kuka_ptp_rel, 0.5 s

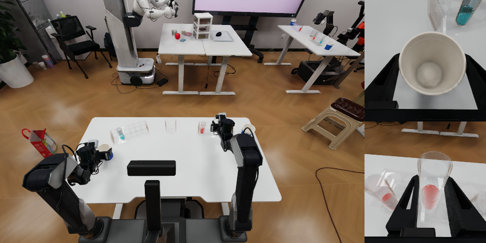R joints 3 118 -56 -47 2 -1, 528 -306 137, 94 9 -33, 9 -100 -1, 29. L joints 5 100 -12 -60 0 -1, 352 363 87, 86 7 -51, 9 -100 1, 77. Camera -120 -69 856, 67 -2 -74, -1 -100 2

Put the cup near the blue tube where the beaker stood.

R: PTP_REL {A1 0.21, A2 3.43, A3 2.96, A4 -6.48, A5 -0.15, A6 -0.17}
R: GRIP(24.9)
L: PTP_REL {A1 0.17, A2 -0.79, A3 -0.21, A4 0.71, A5 -0.01, A6 0.33}
L: GRIP(73.6)
